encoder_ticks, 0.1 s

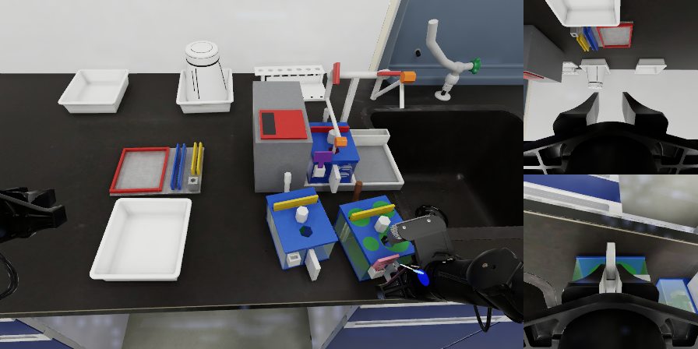R joints 2 78 -15 41 10 -53, 223 -278 61, 41 10 -91, -24 97 0, 10. L joints -4 41 -32 -1 28 1, 253 287 270, 84 -7 -54, 7 100 -3, 30. Camera 2 -3 604, 66 -3 -75, -2 -100 3
2068,2934,1875,2516,2160,1450,10,2008,2518,1685,2034,2365,2062,30

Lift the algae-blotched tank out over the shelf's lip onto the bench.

2069,2933,1876,2503,2169,1462,0,2008,2518,1686,2034,2365,2062,30
